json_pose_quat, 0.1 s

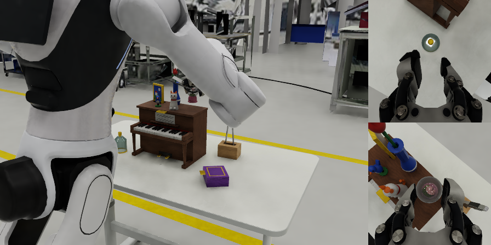R 474 -75 267, 53 54 -65, 71 -70 0, 45. L 330 235 144, 34 -47 -82, -81 -58 0, 34. Camera -658 -730 565, 81 50 -31, 52 -85 0
{"right": {"position": [0.474, -0.075, 0.267], "rotation": [0.162, -0.836, -0.352, -0.387], "gripper": 0.045}, "left": {"position": [0.330, 0.235, 0.144], "rotation": [0.139, 0.847, -0.436, 0.270], "gripper": 0.034}}

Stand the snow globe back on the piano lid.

{"right": {"position": [0.475, -0.073, 0.263], "rotation": [0.163, -0.836, -0.351, -0.389], "gripper": 0.030}, "left": {"position": [0.331, 0.233, 0.137], "rotation": [0.139, 0.848, -0.434, 0.269], "gripper": 0.033}}
